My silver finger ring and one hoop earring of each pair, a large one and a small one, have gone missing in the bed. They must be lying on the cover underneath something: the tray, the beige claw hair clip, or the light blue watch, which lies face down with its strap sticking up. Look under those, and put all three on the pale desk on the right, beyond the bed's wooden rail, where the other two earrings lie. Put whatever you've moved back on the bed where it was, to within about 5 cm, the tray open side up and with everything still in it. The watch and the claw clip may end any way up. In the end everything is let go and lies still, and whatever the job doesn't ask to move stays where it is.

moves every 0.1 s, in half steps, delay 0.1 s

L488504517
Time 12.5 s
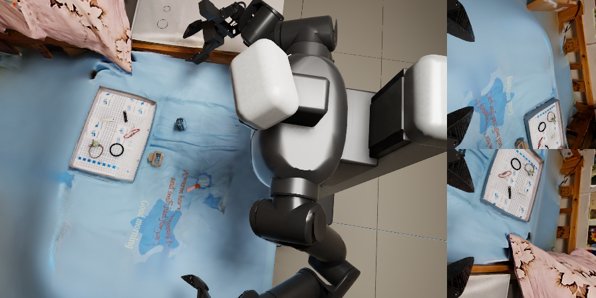C575 R462748410419557492489499599093e577740379 L459751210431560540551502586092e572730229

L474508535500496498500
L451514568500494498489
L436518592500494498489e472510488
L427518611501496498482e456516482
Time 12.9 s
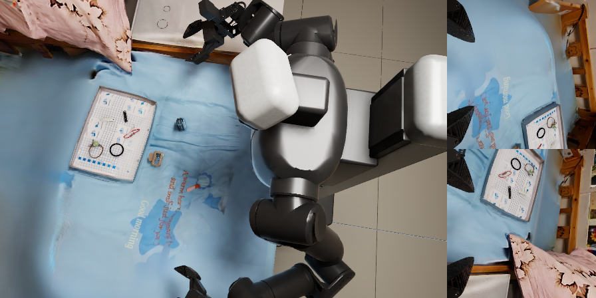C575 R462748410419557492489499599093e577740379 L452753218430562535546502589088e569732230

L426522615500496494487
L421520621501494496484
L419516623500496498489
L422516625500496498484
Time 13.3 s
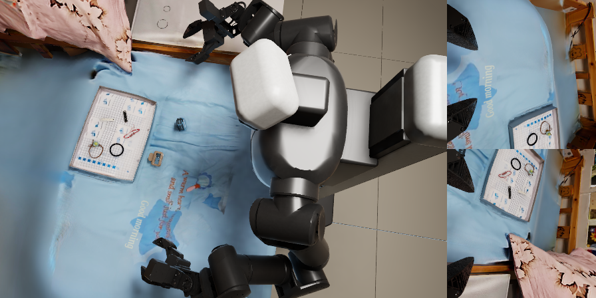C575 R462748410419557492489499599093e577740379 L437759238430565529539501592069e556737230

L421518621501496498489
L421522623503496495484
L422522618501494496489
L421520621501494496484
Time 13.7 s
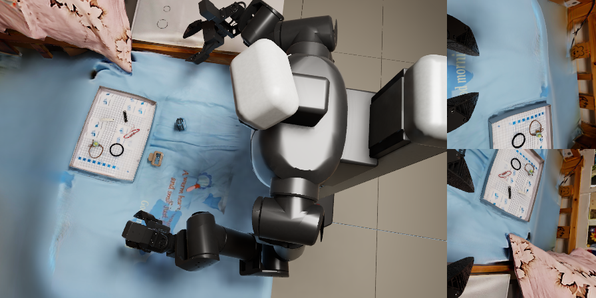C575 R462748410419557492489499599093e577740379 L421764260430567524533501594053e535743240

L423522620501492496489
L422522618501492496484
L424524618501494496488e423482562
L424534610500494494486
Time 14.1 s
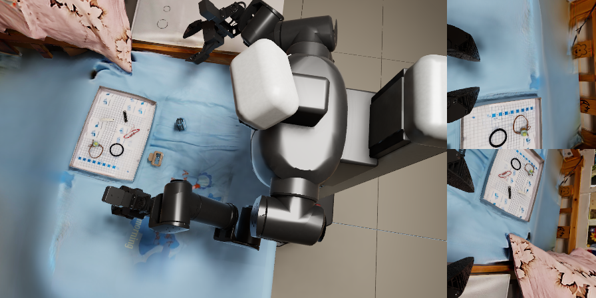C575 R462748410419557492489499599093e577740379 L405769282431569519527501596036e519743258

L423546595498492492491
L437556579497496488494
L450560564497500486500
L466546544498502490500
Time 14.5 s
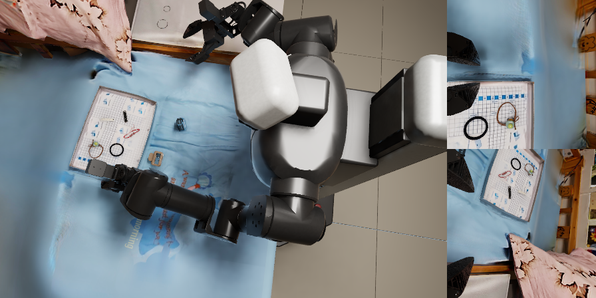C575 R462748410419557492489499599093e577740379 L391778301434574515523500597025e504738263

L479532530499502494500
L489516515
L498506507e490496492
Le494498491
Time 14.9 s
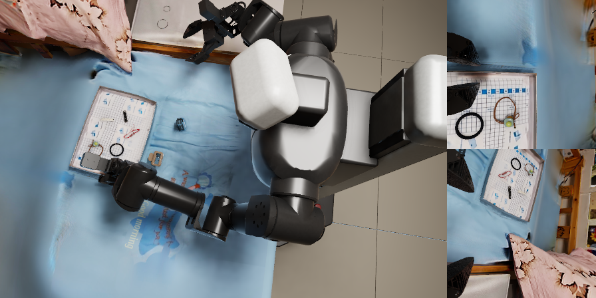C575 R462748410419557492489499599093e577740379 L387784306437576515523500597024e498734264

hold
hold
hold
L491516498
L483532498500498500500
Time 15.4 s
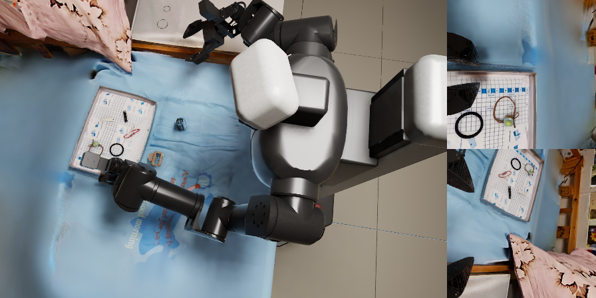C575 R462748410419557492489499599093e577740379 L386785306437576515523500597024e497734263

L479546499
L477550506e472484486
L481544505e470482481
L484538496
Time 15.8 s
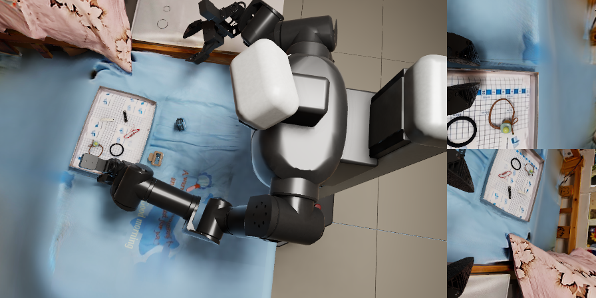C575 R462748410419557492489499599093e577740379 L382794307437576515522500597024e494732262

L492520500498500499476
L498506500498500499476
L499498502500500500485
hold
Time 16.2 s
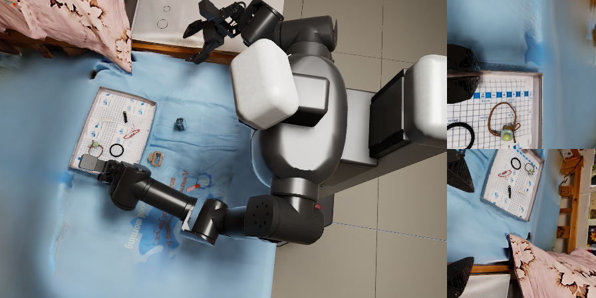C575 R462748410419557492489499599093e577740379 L381796307437577514522500597003e491730261

hold
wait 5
L500482500
L500466498
L497436495504500501498
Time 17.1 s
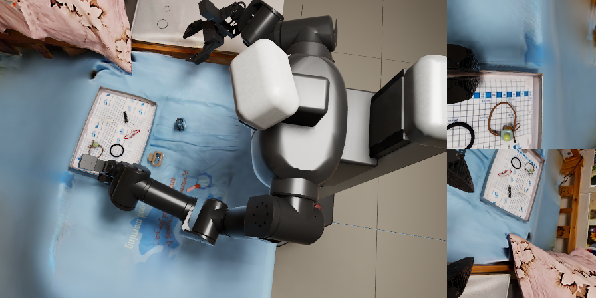C575 R462748410419557492489499599093e577740379 L381795306438577514522501597003e491730261

L493414489e483490471
Re510494514 L483404471507498502498e476484461
Re513494517 L477406450
R503500503 L475418424503496503498
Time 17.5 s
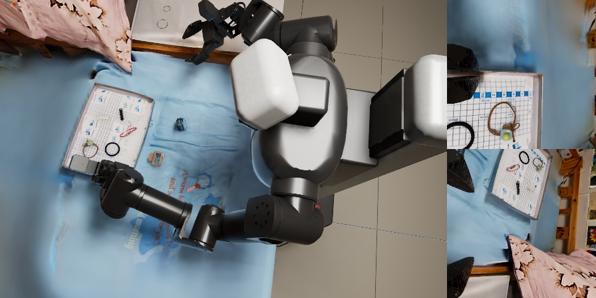C575 R461748409418557491489500599093e578739380 L381780302439578516522498597003e489729256

L471428408503494503498
L471444394500492502498
L471448394500492502498
R488512495501500496494 L471450394500492502498e482470426
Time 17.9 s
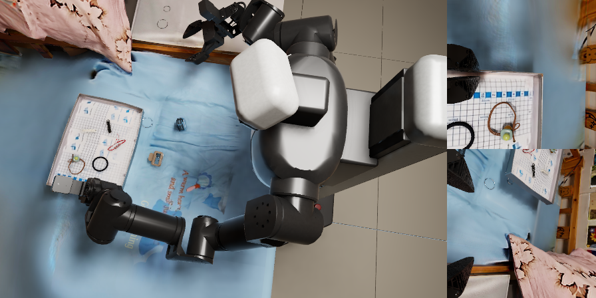C575 R462748409419557491489500599093e578739382 L377769284438577514518497598003e485725247

R474524488500500494494e485498531 L471450392501492504498e483464422
R448540472501498489482e458502539 L471454384499492502498
R435556463502496483484 L474456389500492500498
R420562450500494484474 L474452395500492502498
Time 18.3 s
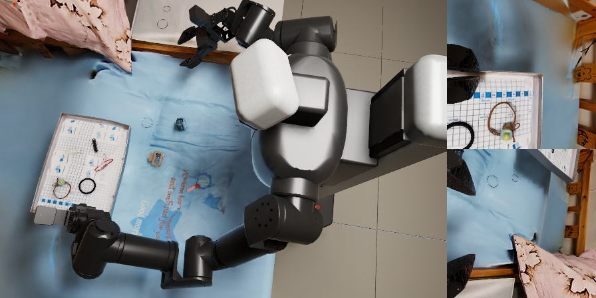C575 R455755407423563493490499600082e572739387 L372760262437577511513497599003e483719234

R414566451502496483480 L477454399500494502498
R423558455502496483477 L481462414500494502498
R435548461501494487485 L482468426
R452532475502496491486 L488476451e497464462
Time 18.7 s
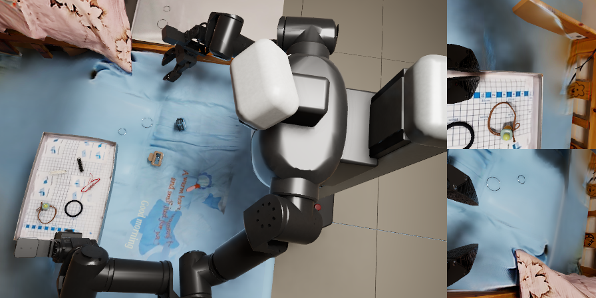C575 R440768398432572492488500599055e555741390 L368753243437577508509497600003e481712224

R467524482500500494492 L488480462498496500498e498468466
R481510490500500498495 L495490479
R494502493 L497494495
L497496503
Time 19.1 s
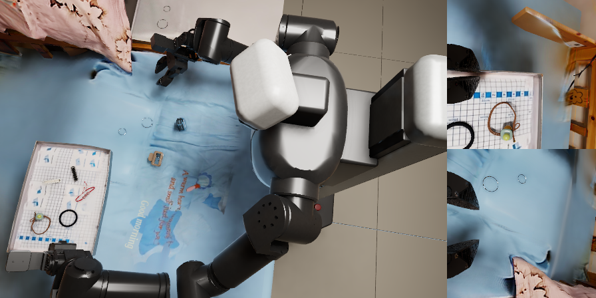C575 R435772395434575492487500599045e548741390 L367751236437577506507498600003e480707219

L497496503
L499494502
L499494502
L497494503
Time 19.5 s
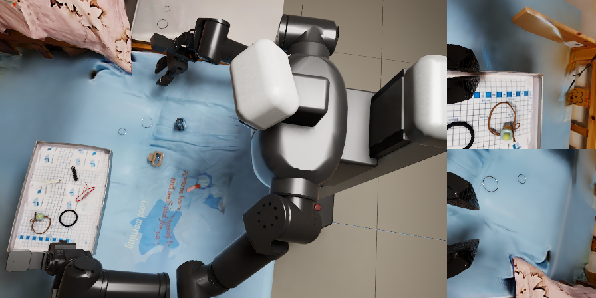C575 R435772395434575492487500599045e548741389 L367751236437577506507498600003e480707219

L499496502
L499496502
L499494502
L499494502
L499496502
L499496502
L499496502
L499496502
L499496502
L499496502
L499496502
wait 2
R493512487499506496500
R485522473500512494500
R471540443500522490506
R463552425497528486506
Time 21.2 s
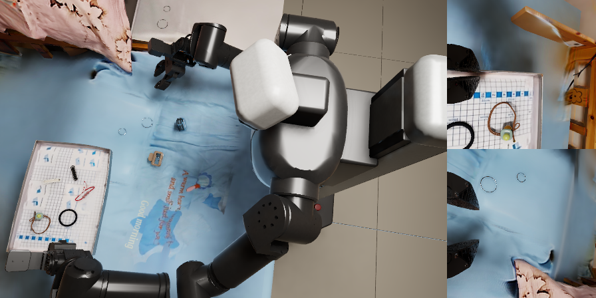C575 R433776392436577497495499600045e544741384 L366750237436577506507498600003e480707219

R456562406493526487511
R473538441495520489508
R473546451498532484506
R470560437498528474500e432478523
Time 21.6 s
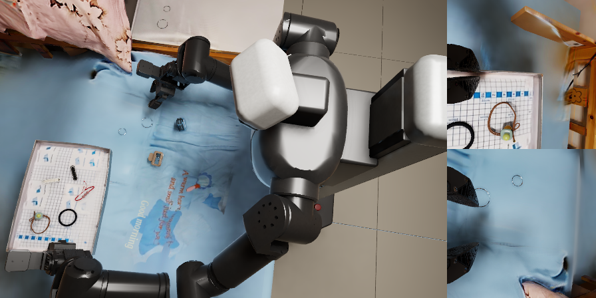C575 R426785379442581504509502600055e534741371 L366750237436577507507498600003e480707219

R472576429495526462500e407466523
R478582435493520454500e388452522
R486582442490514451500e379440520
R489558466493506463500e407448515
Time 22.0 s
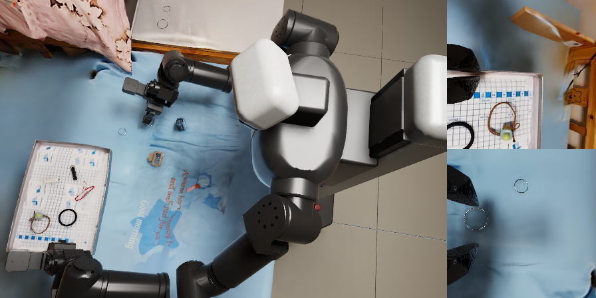C575 R421799365464593505522503598056e520736374 L366750237436577507507498600003e480707219

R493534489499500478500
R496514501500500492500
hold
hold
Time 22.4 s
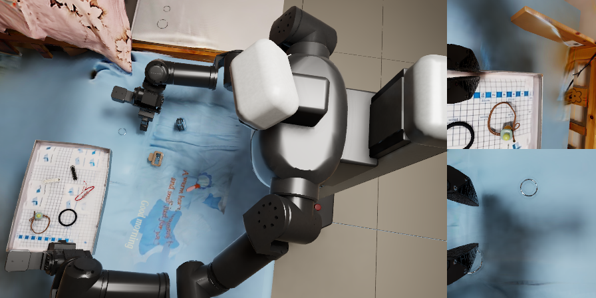C575 R420803363473596505522502598056e510730375 L366750237436577507507498600003e480707219

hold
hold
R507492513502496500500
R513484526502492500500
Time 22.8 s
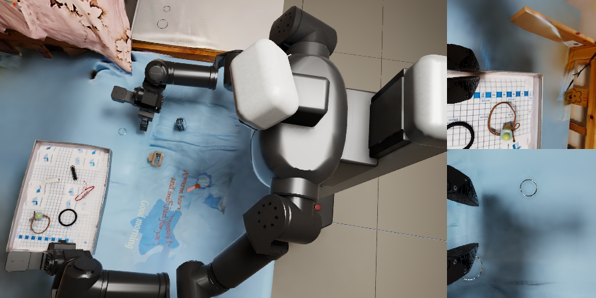C575 R420803363473596504521502598056e510730376 L366750237436577507507498600003e480707219

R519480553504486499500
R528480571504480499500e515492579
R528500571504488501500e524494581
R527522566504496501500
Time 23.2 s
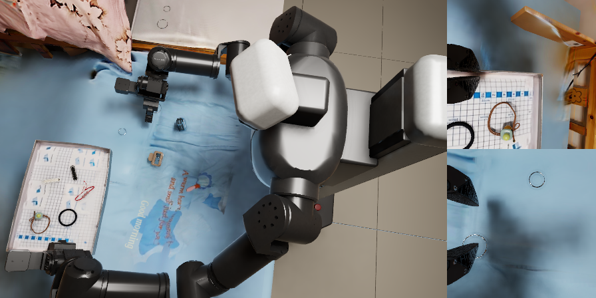C575 R425799373472596502511501599056e513729385 L366750237436577507507498600003e480707219

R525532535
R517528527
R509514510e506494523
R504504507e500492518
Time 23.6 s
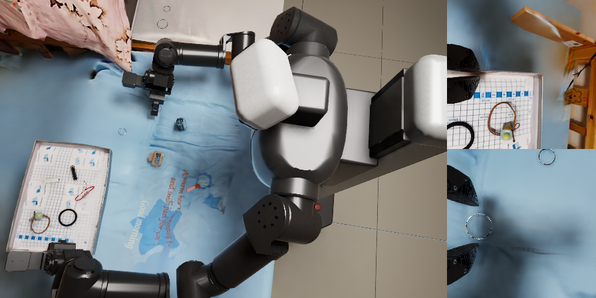C575 R428804380472596502510500600056e517729393 L366750237436577507507498600003e480707219

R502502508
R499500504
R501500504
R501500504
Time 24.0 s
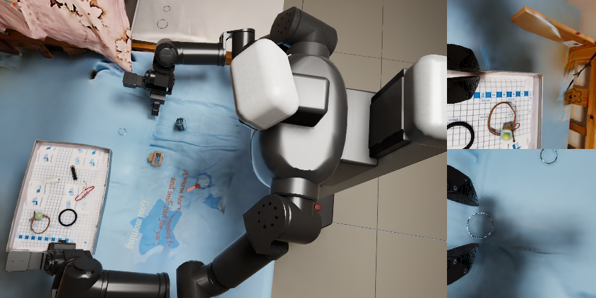C575 R429804380472596503510500600056e517729395 L366750237436577507507498600003e480707219

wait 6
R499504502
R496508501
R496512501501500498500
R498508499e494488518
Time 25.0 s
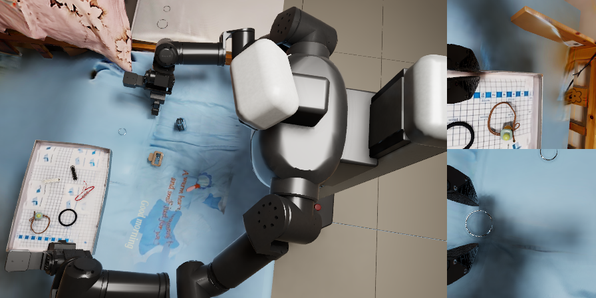C575 R428806381473596504510499599056e517728396 L366750237436577507507498600003e480707219

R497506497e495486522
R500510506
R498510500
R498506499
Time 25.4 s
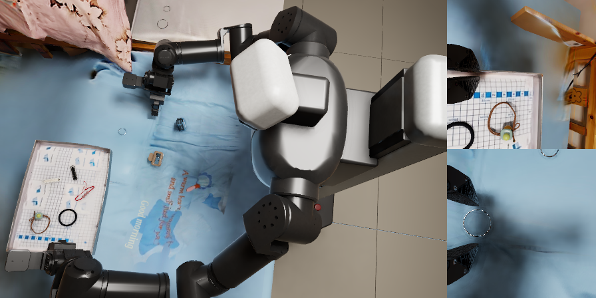C575 R428807381473596504510499599056e516726398 L366750237436577507507498600003e480707219

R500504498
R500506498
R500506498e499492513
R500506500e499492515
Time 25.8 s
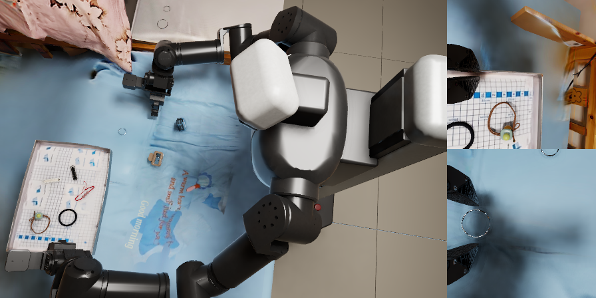C575 R427808381473596503510499599056e515726398 L366750237436577507507498600003e480707219

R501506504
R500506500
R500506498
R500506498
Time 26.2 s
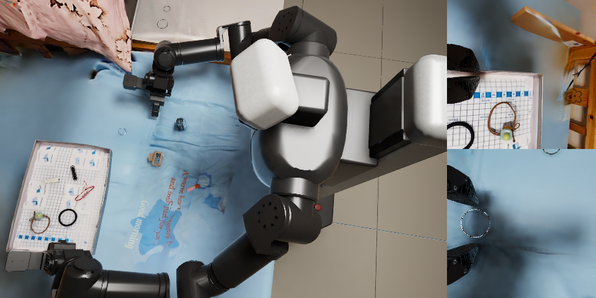C575 R428809381473596504510499599056e515725399 L366750237436577507507498600003e480707219

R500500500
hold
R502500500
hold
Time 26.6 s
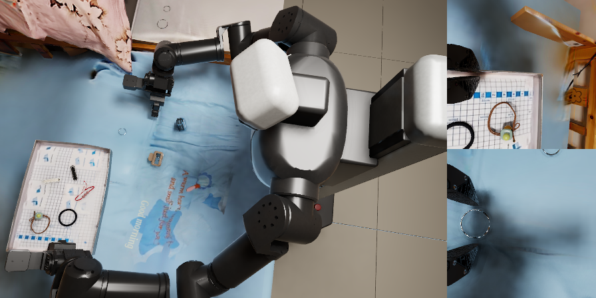C575 R428809381473596504510499599058e515725399 L366750237436577507507498600003e480707219

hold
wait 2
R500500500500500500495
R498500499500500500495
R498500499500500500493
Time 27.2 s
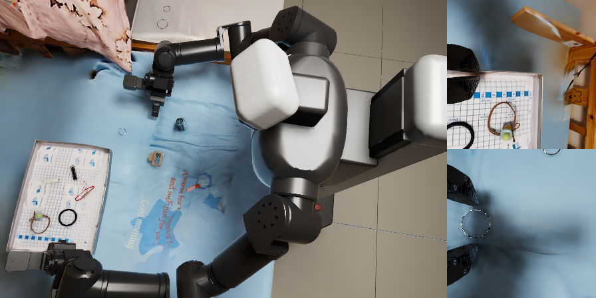C575 R428809381473596504510499599056e515725399 L366750237436577507507498600003e480707219

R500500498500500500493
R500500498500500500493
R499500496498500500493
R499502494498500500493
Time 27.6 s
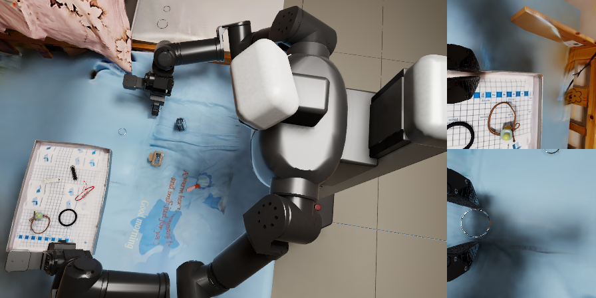C575 R428809381473596504510498599050e515725399 L366750237436577507507498600003e480707219

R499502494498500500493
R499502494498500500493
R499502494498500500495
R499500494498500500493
